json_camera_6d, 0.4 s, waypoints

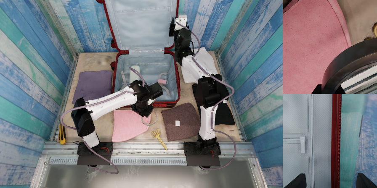R 203 -424 877, -1 -96 30, 99 -4 -10, 44. L 8 107 843, 5 49 87, 83 46 -31, 11. Camera 947, -2 -50 -87
{"right": {"position": [0.203, -0.424, 0.877], "rotation": [-0.106, -0.294, -0.950, 0.994, -0.041, -0.098], "gripper": 0.044}, "left": {"position": [0.008, 0.107, 0.843], "rotation": [0.552, -0.738, 0.388, 0.832, 0.460, -0.309], "gripper": 0.011}}

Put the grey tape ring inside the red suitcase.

{"right": {"position": [0.203, -0.424, 0.877], "rotation": [-0.105, -0.293, -0.950, 0.994, -0.041, -0.098], "gripper": 0.044}, "left": {"position": [-0.006, -0.013, 0.884], "rotation": [0.041, -0.900, 0.435, 0.994, -0.008, -0.111], "gripper": 0.000}}
